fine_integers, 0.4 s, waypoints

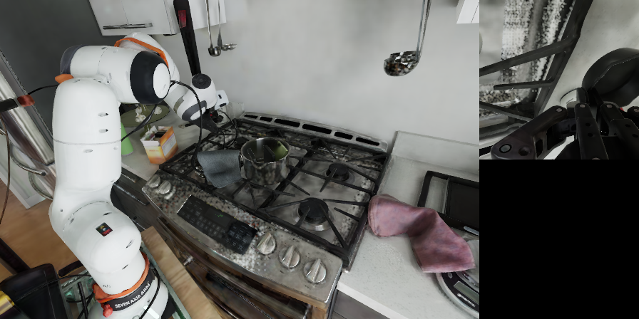R 599 450 105, 37 56 -74, -47 80 37, 7. Camera 53 -485 583, 49 67 -56, 76 -64 -10
59893,45000,10482,-5015,24906,6911,701

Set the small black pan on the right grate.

61014,27541,16832,-4924,25388,6560,31
